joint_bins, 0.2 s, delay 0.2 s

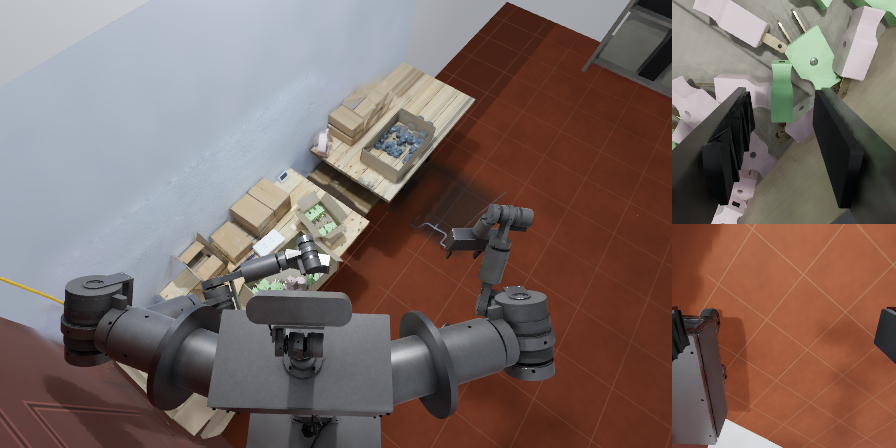R joints 120 -61 -71 -103 11 141 -8, 404 -523 251, -2 2 -100, 4 -100 -2, 96. L joints 50 103 -31 -53 -25 93 -63, 375 44 85, 0 -1 -100, -13 -99 1, 29. Camera -176 -45 1544, 47 -1 -88, 3 -100 2

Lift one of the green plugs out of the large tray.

128 128 128 128 128 128 128 255 129 129 129 135 128 121 130 72
